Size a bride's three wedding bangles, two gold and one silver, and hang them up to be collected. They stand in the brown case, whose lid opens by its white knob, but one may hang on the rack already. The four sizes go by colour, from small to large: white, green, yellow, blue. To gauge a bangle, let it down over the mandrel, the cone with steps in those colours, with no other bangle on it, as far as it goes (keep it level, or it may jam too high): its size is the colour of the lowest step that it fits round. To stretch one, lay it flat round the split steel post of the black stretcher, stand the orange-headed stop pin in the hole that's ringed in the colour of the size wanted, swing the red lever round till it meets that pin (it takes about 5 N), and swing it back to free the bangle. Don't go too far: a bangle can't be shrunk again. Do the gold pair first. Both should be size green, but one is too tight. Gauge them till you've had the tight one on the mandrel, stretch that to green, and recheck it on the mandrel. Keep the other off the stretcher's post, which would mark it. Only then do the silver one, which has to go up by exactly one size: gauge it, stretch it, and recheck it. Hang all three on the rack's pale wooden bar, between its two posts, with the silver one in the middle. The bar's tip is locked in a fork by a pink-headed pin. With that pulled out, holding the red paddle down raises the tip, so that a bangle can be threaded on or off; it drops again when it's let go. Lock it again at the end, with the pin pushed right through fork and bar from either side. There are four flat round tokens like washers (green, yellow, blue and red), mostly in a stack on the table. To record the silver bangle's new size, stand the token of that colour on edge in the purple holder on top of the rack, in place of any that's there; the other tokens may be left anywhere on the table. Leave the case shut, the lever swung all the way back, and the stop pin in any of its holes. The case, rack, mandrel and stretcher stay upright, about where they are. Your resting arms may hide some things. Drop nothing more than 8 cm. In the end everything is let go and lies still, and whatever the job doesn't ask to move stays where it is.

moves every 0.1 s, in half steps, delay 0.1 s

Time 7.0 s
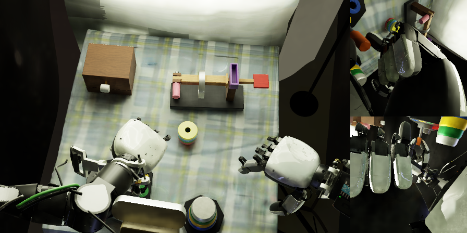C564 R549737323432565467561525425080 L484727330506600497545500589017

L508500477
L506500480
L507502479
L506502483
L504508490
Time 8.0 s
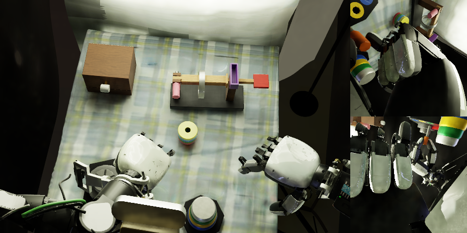C564 R549737323432565467561525425080 L486729324506600497546500589017

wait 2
L500502500500500497490
L497504500500500494490
L494506500
L492508503
L494508503
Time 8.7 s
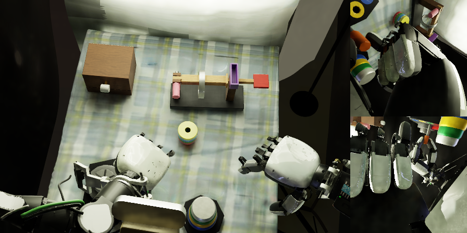C564 R549737323432565467561525425080 L486730324508600497546499589017

L499510501
L499512501
L499512501
L500514500
L500516500
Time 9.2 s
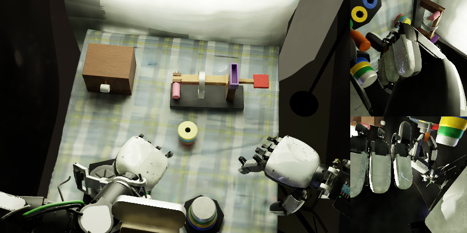C564 R549737323432565467561525425080 L486733324508600497546499589017

L500516500
L500510500
L501504499
hold
hold
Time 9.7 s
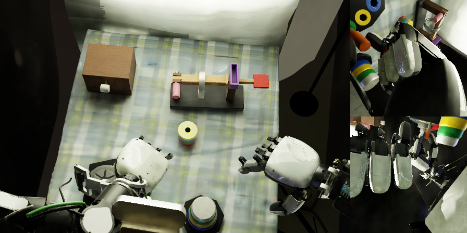C564 R549737323432565467561525425080 L486735324508600497546499589017

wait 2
L501500501500500500531
L500500500500500500531
L500500500500500500524
L500500500500500500514
L500500500500500500509
L500500500500500500507
